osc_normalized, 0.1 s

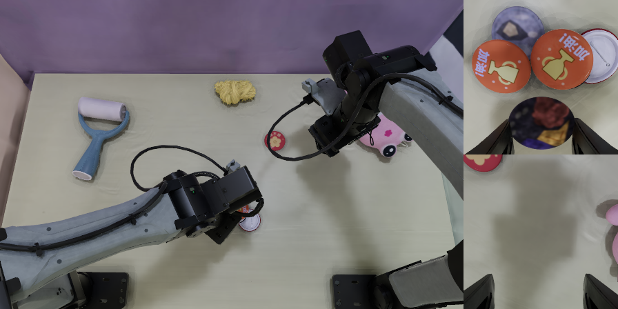R 296 -209 122, -1 0 -100, 56 -83 -1, 64. L 148 25 58, 7 -13 -99, -64 -76 5, 43. Camera 63 -12 744, 30 1 -95, 1 -100 -1

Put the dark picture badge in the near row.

[0.000, 0.000, 0.000, 0.000, 0.000, 0.000, -0.32, 0.012, 0.002, 0.007, 0.000, 0.000, 0.000, 0.23]
